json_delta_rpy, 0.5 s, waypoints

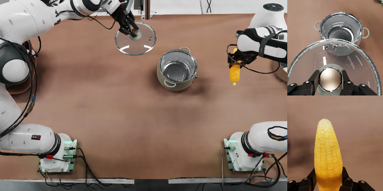R 401 -478 218, -11 -4 -99, -12 -99 6, 48. L 562 77 322, -14 -56 -82, -97 25 0, 46. Camera -96 20 1060, 36 2 -93, 0 -100 -2

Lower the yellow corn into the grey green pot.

{"right": {"position": {"x": 47.5, "y": 208.0, "z": 16.4}, "rotation": {"roll": 1.3, "pitch": -12.5, "yaw": -5.3}, "grip": 0.09}, "left": {"position": {"x": -0.2, "y": -0.1, "z": 0.1}, "grip": 0.07}}
